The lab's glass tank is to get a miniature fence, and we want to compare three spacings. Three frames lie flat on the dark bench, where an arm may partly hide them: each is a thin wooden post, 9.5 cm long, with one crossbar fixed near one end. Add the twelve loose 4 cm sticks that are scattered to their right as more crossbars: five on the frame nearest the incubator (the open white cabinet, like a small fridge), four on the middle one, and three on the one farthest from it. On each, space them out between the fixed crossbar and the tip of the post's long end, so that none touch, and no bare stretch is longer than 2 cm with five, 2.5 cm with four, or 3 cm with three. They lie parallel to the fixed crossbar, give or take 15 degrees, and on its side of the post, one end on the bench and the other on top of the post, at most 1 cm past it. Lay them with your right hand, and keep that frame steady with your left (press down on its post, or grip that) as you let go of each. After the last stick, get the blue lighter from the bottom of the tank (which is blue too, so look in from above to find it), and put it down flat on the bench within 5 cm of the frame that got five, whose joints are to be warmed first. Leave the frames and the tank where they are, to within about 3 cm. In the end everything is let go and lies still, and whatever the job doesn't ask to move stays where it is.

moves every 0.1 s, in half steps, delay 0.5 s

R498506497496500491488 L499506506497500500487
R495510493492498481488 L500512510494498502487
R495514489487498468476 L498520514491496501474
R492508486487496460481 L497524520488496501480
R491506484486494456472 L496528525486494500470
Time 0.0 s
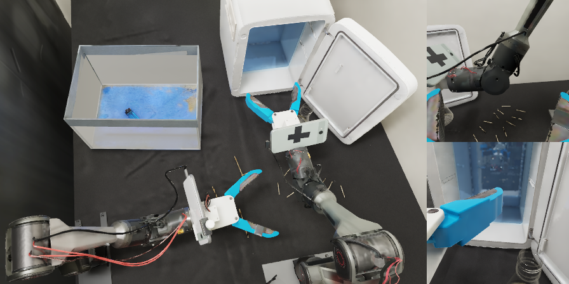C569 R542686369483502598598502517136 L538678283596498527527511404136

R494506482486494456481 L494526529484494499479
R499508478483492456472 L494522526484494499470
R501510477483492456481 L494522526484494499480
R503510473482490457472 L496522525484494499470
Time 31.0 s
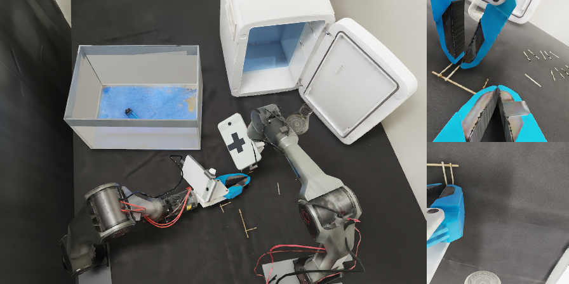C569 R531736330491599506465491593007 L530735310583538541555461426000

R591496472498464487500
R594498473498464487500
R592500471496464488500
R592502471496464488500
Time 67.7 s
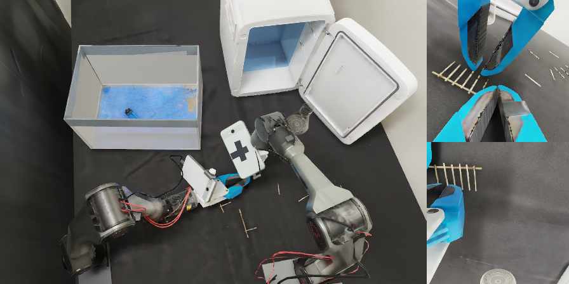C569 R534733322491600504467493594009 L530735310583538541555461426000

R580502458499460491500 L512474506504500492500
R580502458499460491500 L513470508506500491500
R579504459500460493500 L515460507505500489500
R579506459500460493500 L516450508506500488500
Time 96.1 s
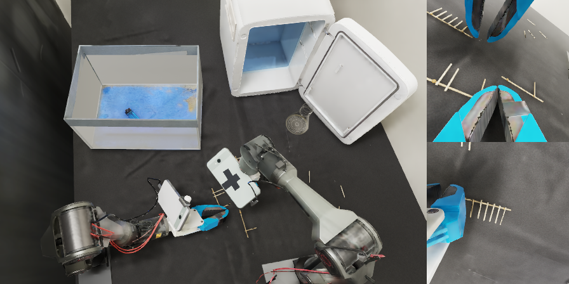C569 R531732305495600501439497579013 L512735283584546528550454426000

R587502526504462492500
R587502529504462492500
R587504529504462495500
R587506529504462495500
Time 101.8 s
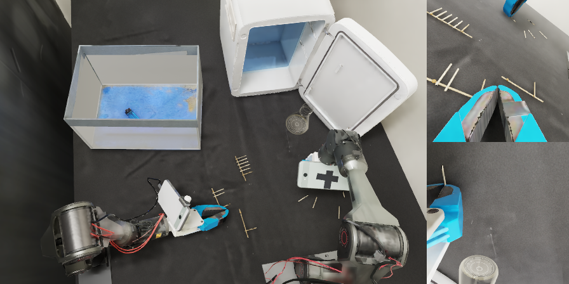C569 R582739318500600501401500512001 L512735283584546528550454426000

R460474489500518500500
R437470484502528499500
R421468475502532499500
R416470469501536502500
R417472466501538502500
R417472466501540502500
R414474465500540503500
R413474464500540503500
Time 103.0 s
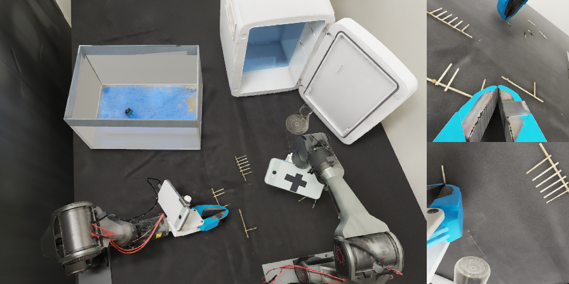C569 R561736313501600502409500542001 L512735283584546528550454426000

R408480467496540508500
R410484466495538506500
R409484464495538506500
R409486464493538505500
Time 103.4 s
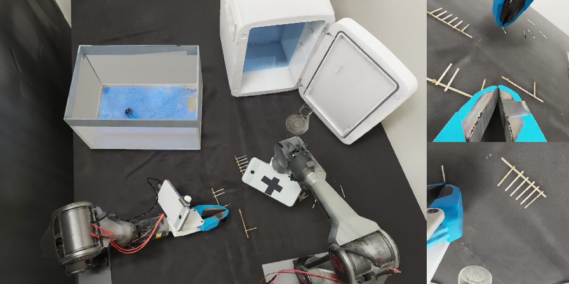C569 R548734309501600502419499558001 L512735283584546528550454426000

R410486463492540506500
R413488464492538506500
R423488464492534506500
R439488470493526505500
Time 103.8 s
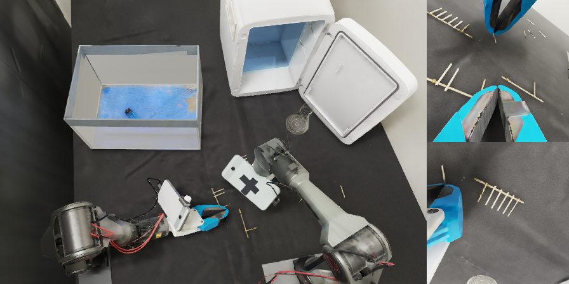C569 R533735305499600501434498575001 L512735283584546528550454426000

R449486473495522503500
R455486478495518503500
R459486480495516503500
R463484482498514504500
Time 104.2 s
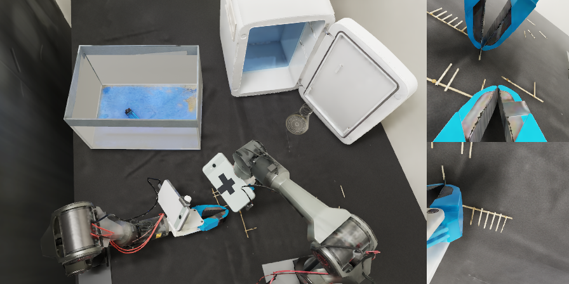C569 R521735301497600500448499585001 L512735283584546528550454426000

R470484482498512504500
R478488486497508502500
R483494493
R485492493
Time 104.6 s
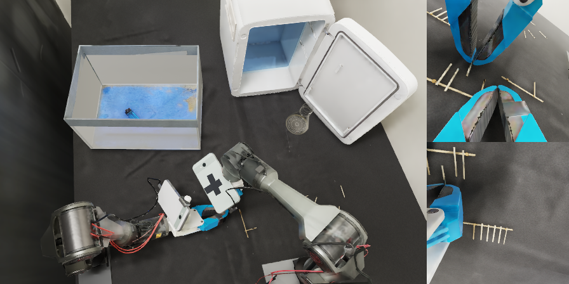C569 R515736299496600498458500591001 L512735283584546528550454426000

R485492493
R485492493
R487494492
R489494491
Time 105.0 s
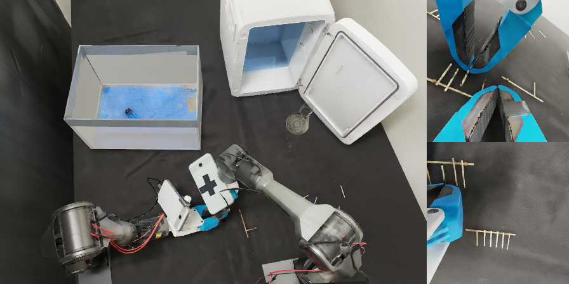C569 R513738297497600497461501592001 L512735283584546528550454426000

R492492489
R492490489
R494490487
R492488486
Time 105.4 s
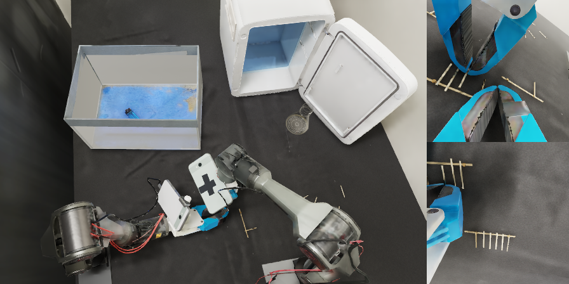C569 R513738298496600497461501592001 L512735283584546528550454426000

R492488489
R493488490
R491490491
R491490494
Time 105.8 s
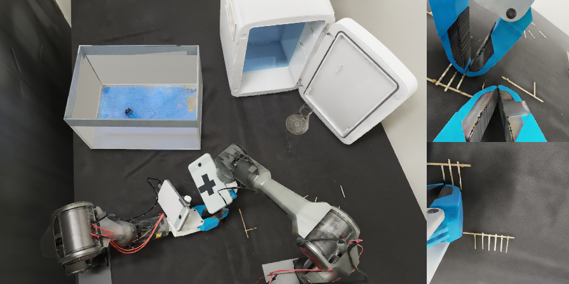C569 R513739298496600497462501592001 L512735283584546528550454426000

R495492496
R501494502
R504496502
R504498502
R504498502
R504500502
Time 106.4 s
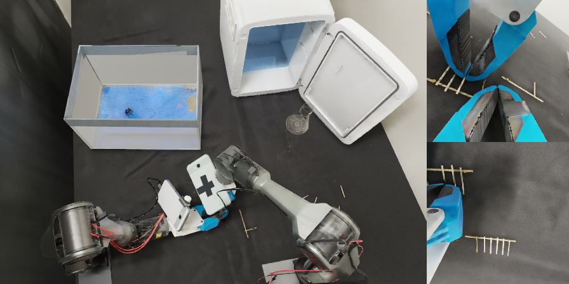C569 R511738296494600497462501593001 L512735283584546528550454426000

R502500503
hold
R502500503
R505500504499500498500
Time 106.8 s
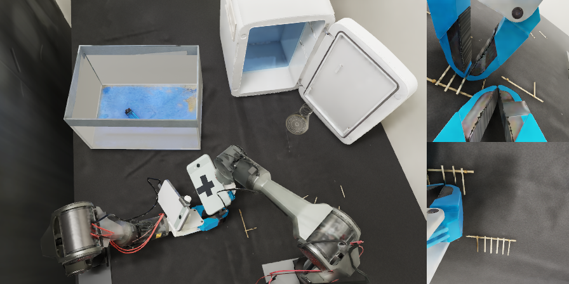C569 R511737296494600497462501593001 L512735283584546528550454426000

R505500504
R504502502
R504504502
R504504502
R506504501
R506506501
R504506502
R504504502
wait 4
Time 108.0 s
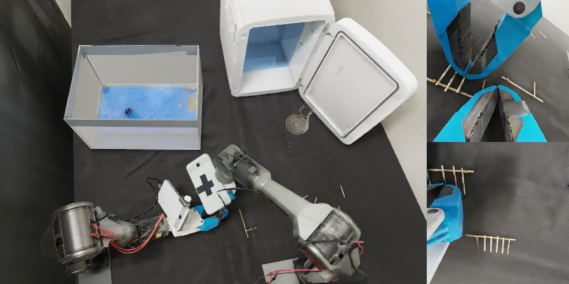C569 R511737297495600496462502593001 L512735283584546528550454426000

R500500500500500500514
R500500500500500500508
hold
hold
hold
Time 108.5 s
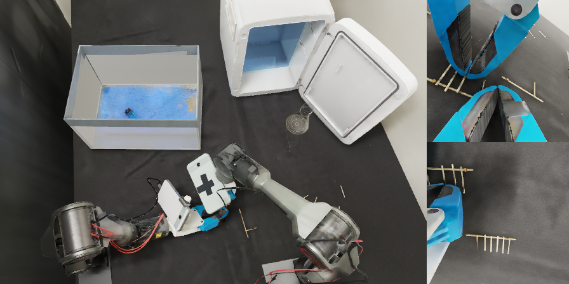C569 R511737297495600496462502593002 L512735283584546528550454426000

hold
hold
R498494501501500502500
R497490502504500502500
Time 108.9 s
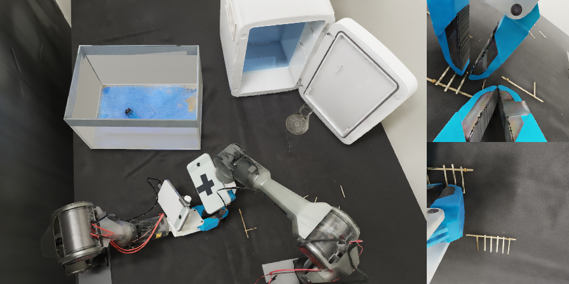C569 R511737297495600496462502593007 L512735283584546528550454426000

R509482506505504504500
R520476511505508504500
R539478509505500504506
R553486506504488499506
R570490502503474498500
R578490503502466496500
R584490501504464495500
R587492502504462495500
